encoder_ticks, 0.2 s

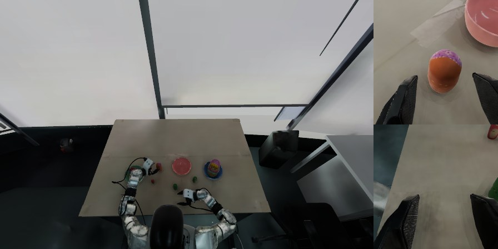R joints -30 -48 45 -2 32 1 50, 222 -19 38, -1 91 -42, 100 0 -2, 53. L joints -53 44 -19 32 -23 32 -46, 420 143 85, 60 -60 -53, -70 -72 3, 56. Camera -46 -45 1077, 65 -2 -76, -1 -100 2
1704,1502,2563,2029,2409,2063,2622,53,1447,2543,1829,2410,1781,2409,1523,56

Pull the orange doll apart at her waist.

1704,1502,2563,2028,2409,2063,2622,53,1420,2512,1814,2473,1802,2373,1524,58
